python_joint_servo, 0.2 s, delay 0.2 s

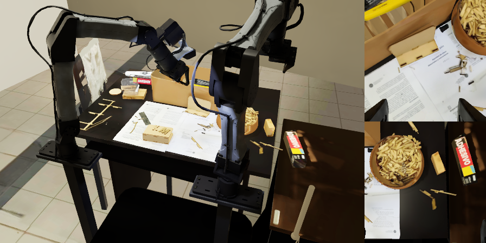R joints -14 77 97 -85 -6 -12, 269 -321 313, 44 1 -90, 0 -100 -1, 93. L joints -44 97 83 -42 -5 -9, 327 -22 192, 46 -33 -83, -55 -83 2, 58. Camera -636 -347 712, 78 26 -57, 32 -95 0
right.servo_j([-0.238, 1.341, 1.697, -1.480, -0.110, -0.207])
right.gripper.move(0.093)
left.servo_j([-0.773, 1.697, 1.451, -0.732, -0.085, -0.161])
left.gripper.move(0.058)

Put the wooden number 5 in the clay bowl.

right.servo_j([-0.238, 1.341, 1.697, -1.479, -0.110, -0.207])
right.gripper.move(0.094)
left.servo_j([-0.670, 1.517, 1.379, -0.887, -0.086, -0.184])
left.gripper.move(0.068)
